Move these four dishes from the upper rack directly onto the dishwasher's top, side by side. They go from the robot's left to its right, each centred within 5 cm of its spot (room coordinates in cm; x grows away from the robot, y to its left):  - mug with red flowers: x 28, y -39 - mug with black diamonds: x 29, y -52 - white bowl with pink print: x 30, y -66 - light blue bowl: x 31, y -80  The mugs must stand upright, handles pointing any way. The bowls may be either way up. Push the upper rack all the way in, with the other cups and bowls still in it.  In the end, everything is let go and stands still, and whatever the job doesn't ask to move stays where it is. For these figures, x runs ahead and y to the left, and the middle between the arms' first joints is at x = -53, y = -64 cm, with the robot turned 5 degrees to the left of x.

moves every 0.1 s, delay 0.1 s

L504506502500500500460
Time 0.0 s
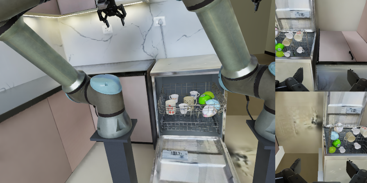C520 R647500457510587547403499524088 L469494501513586550403500525088

L508512503499500500460
L520528508498501501460
L528539512497501501469
L540555517497501501485
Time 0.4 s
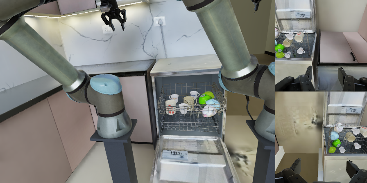C520 R647500457510587547403499524088 L474500503513587548403500525051

L544562519496501501493
L549568519496501501500
L548568519495501502500
L548568519496501502500
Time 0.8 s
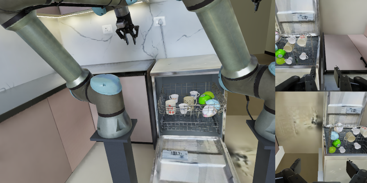C520 R647500457510587547403499524088 L489522509512589544404500527040

L548568520495502502500
L548568520496502501500
L548568519495501501500
L548568519496501501500
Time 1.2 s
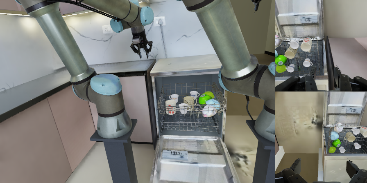C520 R647500457510587547403499524088 L507546517511591539404500528040

L548568519495501502500
L548568519496502501500
L549567519495501501500
L549567519496501501500
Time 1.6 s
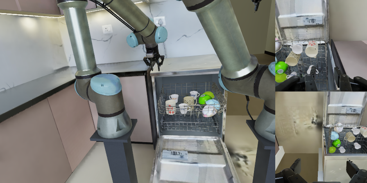C520 R647500457510587547403499524088 L523571524510594534405500530040

L549567520495501502500
L548568520496502501500
L547568520496502501500
L541572520497501501500
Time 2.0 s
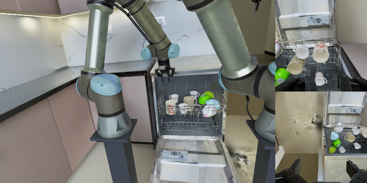C520 R647500457510587547403499524088 L541595531509596528405500531040

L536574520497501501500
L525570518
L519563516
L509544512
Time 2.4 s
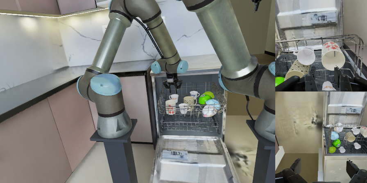C520 R647500457510587547403499524088 L552620538508596525405500533040

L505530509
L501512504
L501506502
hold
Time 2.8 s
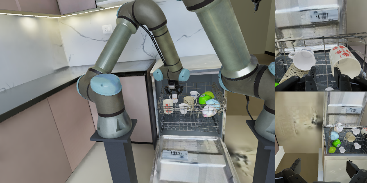C520 R647500457510587547403499524088 L554631541508596525405500533040

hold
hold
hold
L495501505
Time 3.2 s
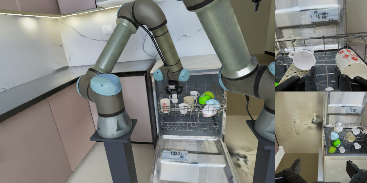C520 R647500457510587547403499524088 L554631541509596525405500533040

L491501509
L482502519
L477503524
L479511525
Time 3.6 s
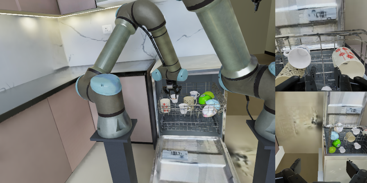C520 R647500457510587547403499524088 L550631545509596525405500533040

L485518521
L495527515
L499532511
L503529506
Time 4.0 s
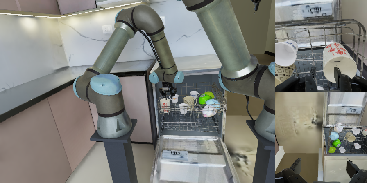C520 R647500457510587547403499524088 L545638552509596525405500533040

L502522505
L501510503499500500460
L500504501499500500460
L499500500499500500460
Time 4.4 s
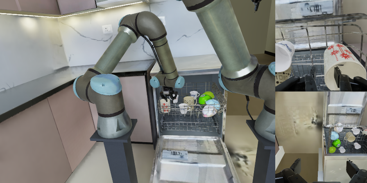C520 R647500457510587547403499524088 L546645554509597525405500533032

L499500500500500500476
L500500500500500500492
L500500500500500501495
L500500499500500501495
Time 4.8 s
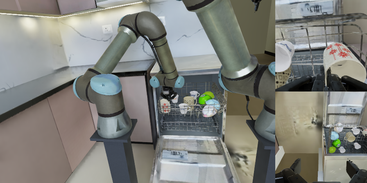C520 R647500457510587547403499524088 L546645554509597524405500533006

L500500500500500500495
hold
hold
hold
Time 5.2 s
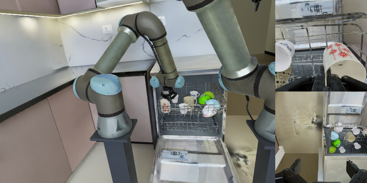C520 R647500457510587547403499524088 L546645554509597524405500533006

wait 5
L500492499
L501484499
L502465499
L504453500
L504456500
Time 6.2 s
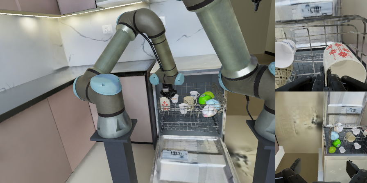C520 R647500457510587547403499524088 L546638554508597524405500533006

L504467500
L502485500
L502492500
hold
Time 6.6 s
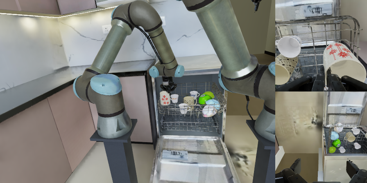C520 R647500457510587547403499524088 L547628554509597524405500533006

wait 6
L498494496
L496489492
L491472482
L488460476
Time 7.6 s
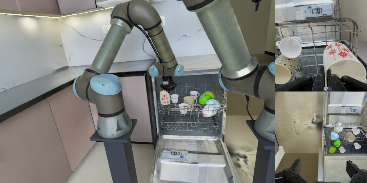C520 R647500457510587547403499524088 L546625552509597524405500533006

L488438476
L489428481
L493417491
L494418496
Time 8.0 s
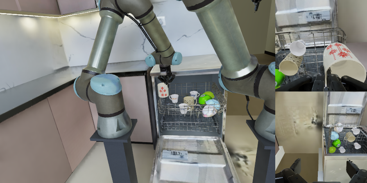C520 R647500457510587547403499524088 L542603544509597524405500533006

L497416501
L497416501
L499418510
L500421518
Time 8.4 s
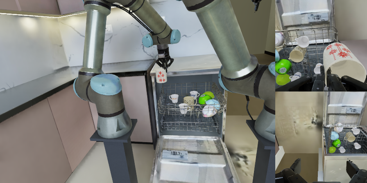C520 R647500457510587547403499524088 L541574544509597524405500533006

L504437539
L508451552
L512477571
L514492576
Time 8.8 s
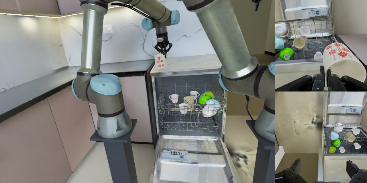C520 R647500457510587547403499524088 L544551558509596525405500533006

L515505580
L515506577
L511516562
L508524547
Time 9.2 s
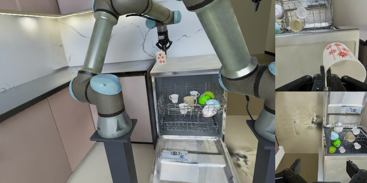C520 R647500457510587547403499524088 L549551586509596525405500533006

L503531524
L501530513
L499523502
L499517501
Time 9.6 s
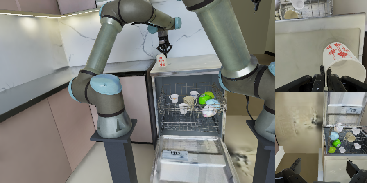C520 R647500457510587547403499524088 L551560595509596525405500533006

L499508500
L499506500
L499503500500500501531
L499503500500500501531
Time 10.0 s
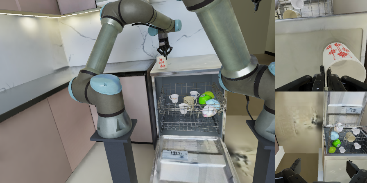C520 R647500457510587547403499524088 L551563596509597525405500533006

L499502500500500501531
L499502499499500500519
L499503499499500500506
L500502499
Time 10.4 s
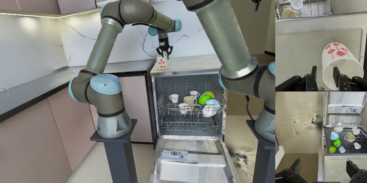C520 R647500457510587547403499524088 L551563596508597525405500533037

L499502500
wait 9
L499493498
L499487497
L498471491
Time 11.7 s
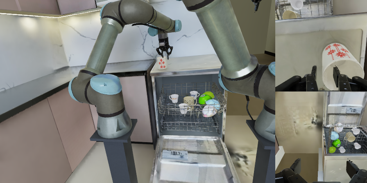C520 R647500457510587547403499524088 L550563595508597524405500533037

L498459486
L502463470502500499500
L505476457
L509491438503500499500
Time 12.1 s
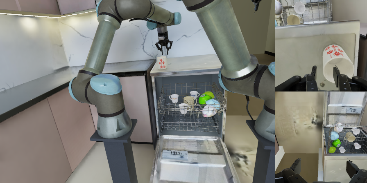C520 R647500457510587547403499524088 L550553588508597525405500532037

L511494428504500499500
L514502420505500498500
L515505420505500498500
L517521430505500498500
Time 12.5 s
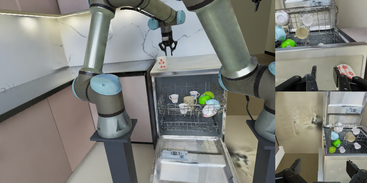C520 R647500457510587547403499524088 L554552563510595529405500532037

L519535439505500498500
L521557462504500498500
L522567477504500499500
L521576495504500499500
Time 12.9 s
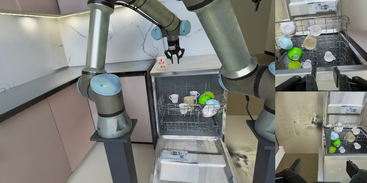C520 R647500457510587547403499524088 L560567543512593534405500532037

L520578500503500499500
L519579506503500499500
L520580507
L519579511503500500500
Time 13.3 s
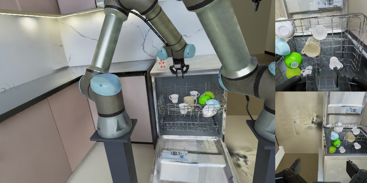C520 R647500457510587547403499524088 L567595544513592538405500532037

L518578515
L515568518
L512559519501501499500
L508539516
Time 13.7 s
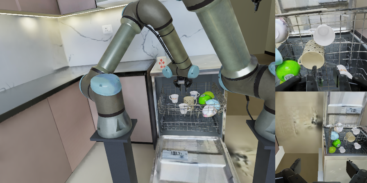C520 R647500457510587547403499524088 L573622549513591539405499532037

L505526511
L503509505
L502504503
L502499501
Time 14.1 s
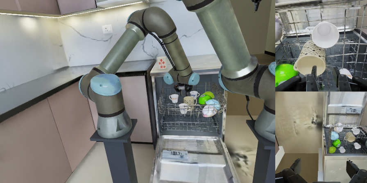C520 R647500457510587547403499524088 L574631552514591540406500533037

L501499501
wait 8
L502507504
L503514507
L504528513
L504535515
L504534514
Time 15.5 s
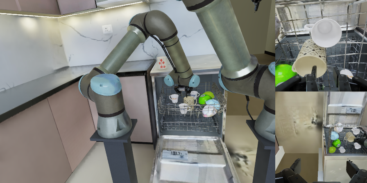C520 R647500457510587547403499524088 L576637555514590540406500533037

L504527510
L502514505500500500464
L501507502500500500464
L500501500500500500464
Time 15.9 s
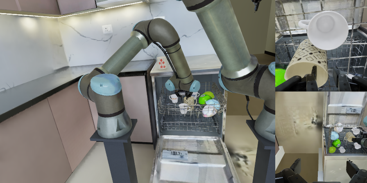C520 R647500457510587547403499524088 L577645559514590540406500533028

L499502499500500501480
L499502499500500501494
L499502499500500501493
L500501499500500500493
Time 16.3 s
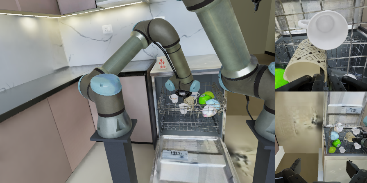C520 R647500457510587547403499524088 L577645559514590540406500533007

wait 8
L500494500
L500486500
L500467500
L501451501
L501454501
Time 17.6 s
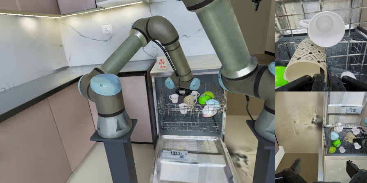C520 R647500457510587547403499524088 L576639559513591540406500533007

L501465501
L501483501
L501490501
L501497501
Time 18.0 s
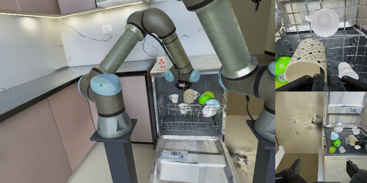C520 R647500457510587547403499524088 L576629558514591540406500533007

L501497501
L501498501
L501498501
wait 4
L497495497
L494491492
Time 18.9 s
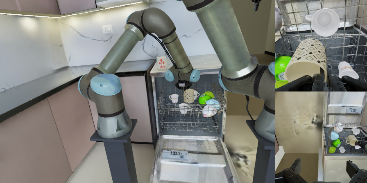C520 R647500457510587547403499524088 L577628559514590540406500533007

L485478482
L480467476
L476446474
L477435476
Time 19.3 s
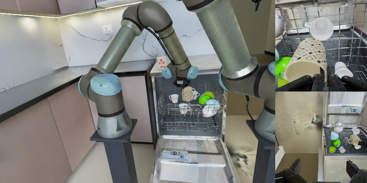C520 R647500457510587547403499524088 L571619552514591540406500533007

L481423485
L485422493
L490419501
L490419503
